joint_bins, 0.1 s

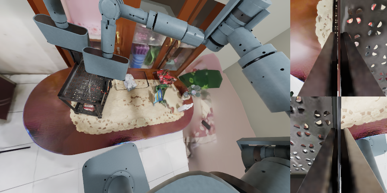R joints 41 86 -4 -67 108 87 88, 582 -52 331, -25 13 -96, -44 -90 -1, 2. L joints -42 103 3 -39 -94 90 -26, 760 45 333, 0 0 -100, -44 -90 0, 2. Base. Head -27 68. Camera 340 -22 784, 30 -40 -86, -34 -89 29

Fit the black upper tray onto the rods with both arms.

126 132 128 133 127 127 129 0 130 129 129 133 128 127 135 0 128 128 128 128 128
